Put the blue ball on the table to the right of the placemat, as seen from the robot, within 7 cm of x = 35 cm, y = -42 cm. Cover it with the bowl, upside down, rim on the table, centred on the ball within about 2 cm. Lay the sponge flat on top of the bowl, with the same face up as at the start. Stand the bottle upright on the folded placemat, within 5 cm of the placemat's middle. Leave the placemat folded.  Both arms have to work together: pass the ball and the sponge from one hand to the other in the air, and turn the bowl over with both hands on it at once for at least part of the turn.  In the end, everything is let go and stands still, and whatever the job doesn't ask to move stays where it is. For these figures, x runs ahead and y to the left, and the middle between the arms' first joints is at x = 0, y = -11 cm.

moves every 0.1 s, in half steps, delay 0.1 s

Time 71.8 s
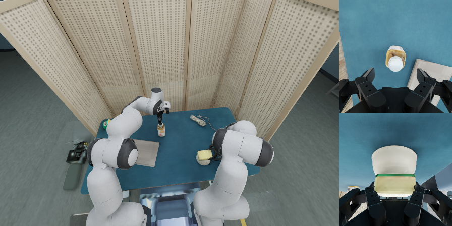C550 R569762356422562492510500400058e568626310 L474724417499600499510499400085e436631307

hold
R500496500
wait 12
R499496498500500500527 L499512498500500500485
R499498498500500500527 L499526498500500500485
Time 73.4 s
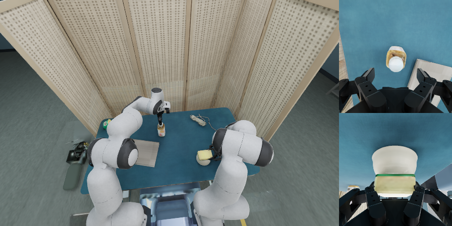C550 R569762357422562492510500400058e568626310 L474725417499600500510500400084e436631307

R514476499500500500527 L499546498500500500486
R530456500500500500521 L499560498
R532454499500500500508 L500552497
R536446498 L500542497
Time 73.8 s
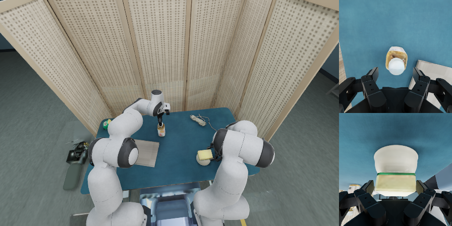C550 R570760358422562494509501400085e569625309 L474730417500600500509500400070e436632308

R534448495 L500528497
R531452494493498500500 L500520497
R525458493493498500500 L500516497
R522466493490498500500 L500514497
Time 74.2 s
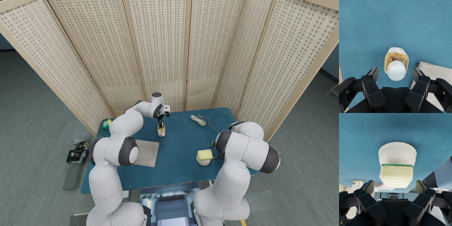C550 R575753358421562496509504400085e570623304 L474735417500600499509499400070e435634310

R518472491490498500500 L500514497
R517476492490498500500 L499512498
R517478492490498500500 L499512498
R516478491492498499500 L499512498
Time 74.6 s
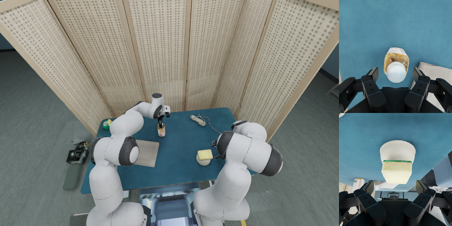C550 R577749359421562496508504400085e570622302 L474737417500600500509500400070e435634310

R516478491492498499500 L500512497
R513480490492498499500 L500510497
R508484491490498500500 L500506497
R506488491490498500500 L500504497
